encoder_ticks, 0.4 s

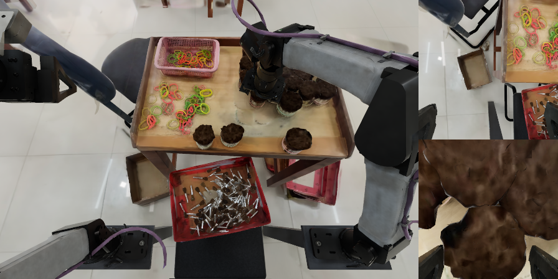R joints 28 131 108 -59 11 50, 432 -112 55, 20 -10 -97, -39 -92 2, 69. L joints 12 74 91 -80 6 10, 272 348 298, 45 -1 -89, 0 -100 2, 90. Camera 56 52 578, 38 0 -92, 0 -100 0
2371,3540,3271,1379,2168,2621,69,2185,2895,3079,1139,2121,2167,90

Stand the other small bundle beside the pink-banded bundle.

2368,3545,3235,1424,2168,2606,62,2185,2895,3079,1139,2121,2167,90
